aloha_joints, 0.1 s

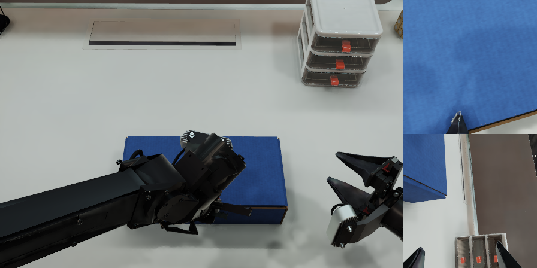R joints -8 78 16 51 -45 -92, 337 -229 129, 79 60 -15, 19 -1 98, 59. L joints -51 105 79 -38 -17 -31, 308 -6 87, 46 -15 -87, -28 -96 1, 0. Camera 11 -7 698, 58 0 -82, 0 -100 0
[-0.896, 1.830, 1.386, -0.668, -0.301, -0.540, 0.00, -0.135, 1.364, 0.288, 0.889, -0.789, -1.609, 0.68]

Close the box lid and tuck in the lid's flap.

[-0.895, 1.834, 1.378, -0.670, -0.298, -0.538, 0.00, -0.140, 1.367, 0.286, 0.883, -0.815, -1.595, 0.69]
